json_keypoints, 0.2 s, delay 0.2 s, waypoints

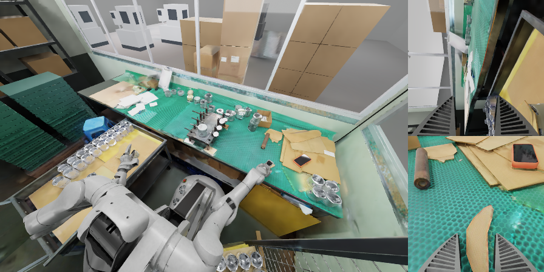R 738 -449 186, 69 -28 -67, -37 -93 0, 55. L 287 656 264, 76 63 -17, -11 -13 -99, 65. Camera 65 -213 1157, 56 32 -76, 49 -87 0
{"right": {"points": [655.6, -416.1, 266.3, 752.0, -414.6, 185.7, 724.1, -484.1, 185.8]}, "left": {"points": [196.1, 580.5, 284.4, 282.7, 650.1, 222.2, 292.2, 661.3, 305.9]}}

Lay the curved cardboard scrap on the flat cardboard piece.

{"right": {"points": [656.1, -415.8, 260.0, 752.3, -415.2, 179.4, 724.2, -483.4, 179.0]}, "left": {"points": [196.8, 579.9, 284.4, 283.1, 649.5, 221.2, 292.7, 661.0, 306.9]}}
